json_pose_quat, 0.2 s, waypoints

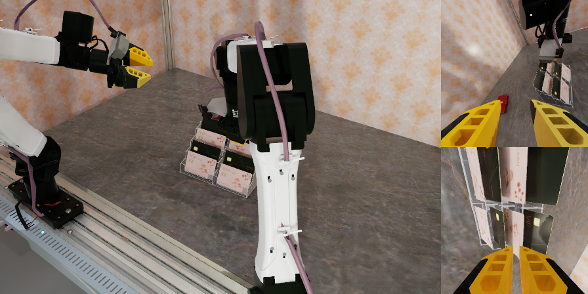R 343 -16 121, 28 6 -96, 96 8 28, 7. L 307 245 242, 61 -76 -20, -74 -47 -48, 39. Camera -310 -408 617, 68 47 -57, 58 -82 0
{"right": {"position": [0.343, -0.016, 0.121], "rotation": [0.084, 0.668, 0.730, 0.118], "gripper": 0.007}, "left": {"position": [0.307, 0.245, 0.242], "rotation": [0.119, 0.591, -0.502, 0.620], "gripper": 0.039}}

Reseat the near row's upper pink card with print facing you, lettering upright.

{"right": {"position": [0.349, -0.016, 0.129], "rotation": [0.097, 0.668, 0.724, 0.140]}, "left": {"gripper": 0.040}}
